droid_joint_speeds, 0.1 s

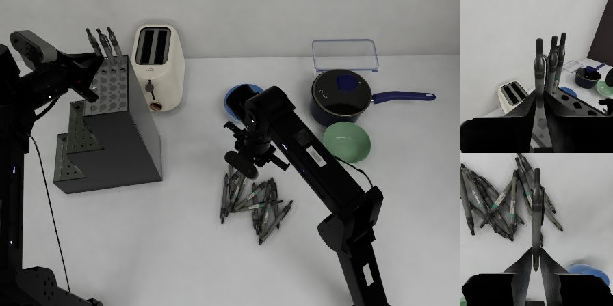R joints 34 129 133 -88 -1 -106, 378 -46 109, 4 8 -100, 64 77 9, 10. L joints 11 94 99 -25 49 15, 474 262 364, 75 -61 -25, -63 -78 2, 10. Camera 0 0 902, 44 1 -90, 0 -100 -1

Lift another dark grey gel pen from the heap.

[0.00, -0.05, 0.08, -0.03, -0.01, 0.31, 1.00, 0.00, 0.00, 0.00, -0.01, 0.00, 0.00, 1.00]
